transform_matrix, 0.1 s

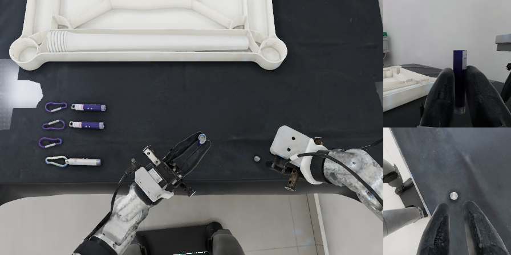R 249 -192 59, 30 50 -81, 86 -51 1, 13. L 277 -50 134, 55 -76 35, -81 -59 1, 12. Camera 149 -8 719, 26 -5 -96, -11 -99 3
right matrix: 0.407 0.861 0.304 0.249 0.701 -0.508 0.500 -0.192 0.585 0.010 -0.811 0.059; gripper: 0.013
left matrix: -0.197 -0.810 0.552 0.277 0.286 -0.586 -0.758 -0.050 0.938 0.008 0.347 0.134; gripper: 0.012

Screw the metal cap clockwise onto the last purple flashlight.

right matrix: 0.421 0.859 0.292 0.246 0.700 -0.513 0.498 -0.196 0.577 -0.006 -0.817 0.053; gripper: 0.014
left matrix: -0.198 -0.810 0.553 0.277 0.286 -0.587 -0.757 -0.049 0.937 0.008 0.348 0.135; gripper: 0.000
